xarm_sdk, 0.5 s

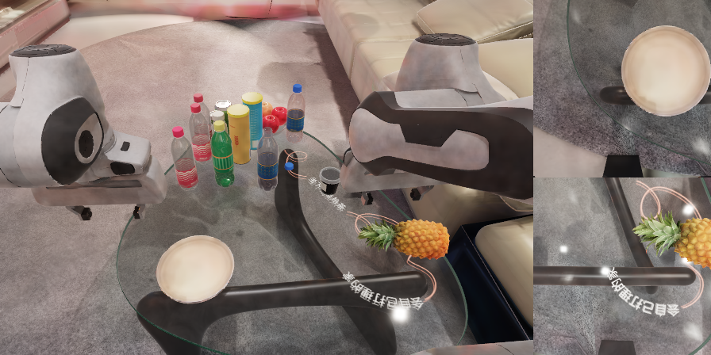R 331 -248 323, 2 -2 -100, 3 -100 2, 78. L 326 249 322, 0 2 -100, -1 -100 -2, 78. Camera -93 9 760, 75 -5 -66, -7 -100 0
right.set_servo_cartesian([331.3, -247.8, 322.7, 179.0, -1.2, 2.0])
right.set_gripper_position(850)
left.set_servo_cartesian([325.8, 248.7, 322.3, -179.0, 0.1, -0.7])
left.set_gripper_position(846)

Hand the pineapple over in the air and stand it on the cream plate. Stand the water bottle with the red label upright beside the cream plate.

right.set_servo_cartesian([348.5, -263.0, 295.7, 177.4, 1.1, 12.6])
left.set_servo_cartesian([376.6, 247.1, 313.1, -179.4, -1.1, -5.2])
left.set_gripper_position(698)
